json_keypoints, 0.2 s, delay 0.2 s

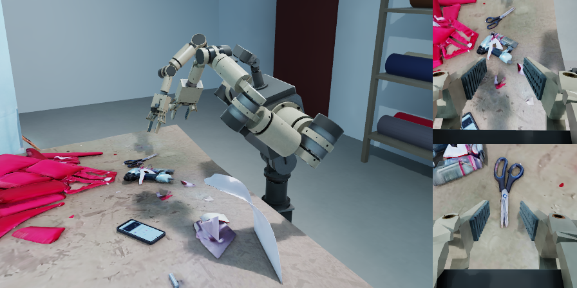R 511 -402 139, 39 29 -87, 60 -80 0, 40. L 481 41 330, 14 -55 -82, -99 -4 -14, 48. Base. Head -8 58. Camera 873 1625 808, -31 -89 -34, -95 33 0
{"right": {"points": [463.9, -437.2, 243.4, 492.7, -378.1, 138.7, 528.7, -426.3, 138.6]}, "left": {"points": [464.4, 107.1, 429.4, 447.2, 39.9, 325.8, 514.4, 42.4, 335.2]}, "base": [0.0, 0.0, 0.000], "head": [-0.137, 1.013]}

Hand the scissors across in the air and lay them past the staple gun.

{"done": true}
